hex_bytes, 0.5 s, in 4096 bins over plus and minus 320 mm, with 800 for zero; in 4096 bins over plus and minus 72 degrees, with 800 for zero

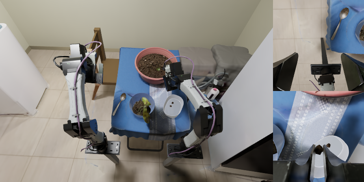R 205 843 532, -16 85 51, 95 -1 32, 15. L -238 671 466, 4 88 48, 100 -1 -7, 87. Camera 988, 0 86 52, 100 0 0

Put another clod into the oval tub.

5F97EE8BE7FB8077FEFFF800800800800800800000
